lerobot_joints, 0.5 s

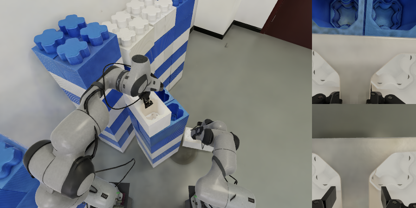R joints -12 94 2 -71 -5 165 2, 566 -402 168, 0 0 -100, -17 -99 0, 70. L joints -19 -10 -6 -116 -1 105 26, 453 85 924, -1 0 -100, -78 -62 1, 28. Camera -87 -13 1752, 55 3 -83, 4 -100 -1
{"right_j1.pos": -12.2, "right_j2.pos": 94.5, "right_j3.pos": 1.5, "right_j4.pos": -70.7, "right_j5.pos": -5.1, "right_j6.pos": 164.6, "right_j7.pos": 1.7, "right_grip.pos": 79, "left_j1.pos": -19.1, "left_j2.pos": -10.4, "left_j3.pos": -6.4, "left_j4.pos": -115.9, "left_j5.pos": -1.4, "left_j6.pos": 105.2, "left_j7.pos": 25.6, "left_grip.pos": 32}

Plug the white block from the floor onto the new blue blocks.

{"right_j1.pos": -12.0, "right_j2.pos": 95.8, "right_j3.pos": 1.5, "right_j4.pos": -68.6, "right_j5.pos": -5.1, "right_j6.pos": 164.1, "right_j7.pos": 1.8, "right_grip.pos": 80, "left_j1.pos": -19.2, "left_j2.pos": -10.7, "left_j3.pos": -6.4, "left_j4.pos": -118.8, "left_j5.pos": -1.2, "left_j6.pos": 107.9, "left_j7.pos": 25.8, "left_grip.pos": 0}
